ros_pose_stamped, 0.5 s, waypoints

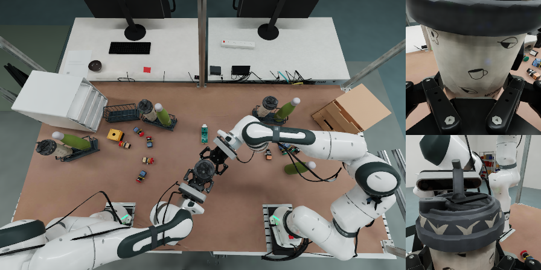R 257 -16 354, -69 69 -22, 71 71 1, 80. L 273 -24 313, 86 -45 -25, -46 -89 1, 77. Camera 181 -8 1168, 30 -1 -95, 0 -100 1
right_pose: {position: {x: 0.2568, y: -0.0164, z: 0.3539}, orientation: {x: -0.297, y: -0.723, z: -0.243, w: 0.575}}
right_gripper: {position: 0.0798}
left_pose: {position: {x: 0.2726, y: -0.0243, z: 0.3133}, orientation: {x: 0.770, y: -0.184, z: 0.593, w: 0.148}}
left_gripper: {position: 0.0766}

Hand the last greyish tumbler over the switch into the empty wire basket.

right_pose: {position: {x: 0.2610, y: -0.0218, z: 0.3565}, orientation: {x: -0.298, y: -0.718, z: -0.239, w: 0.582}}
right_gripper: {position: 0.0876}
left_pose: {position: {x: 0.2693, y: -0.0227, z: 0.3123}, orientation: {x: 0.771, y: -0.188, z: 0.592, w: 0.143}}
left_gripper: {position: 0.0369}
